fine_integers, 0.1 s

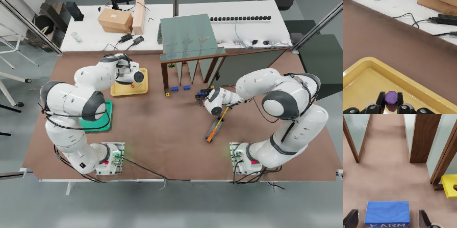R 495 -234 19, 71 6 -70, 10 -100 2, 80. L 654 406 125, 59 49 -64, 65 -76 2, 17. Camera -33 28 1051, 32 1 -95, -1 -100 -2
49539,-23441,1904,-28713,-1491,-12094,8007,65439,40625,12495,-24540,-9175,-11525,1733

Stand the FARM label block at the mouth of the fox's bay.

49620,-23428,1659,-28745,-1455,-12040,7957,65456,40619,12484,-24527,-9190,-11530,8
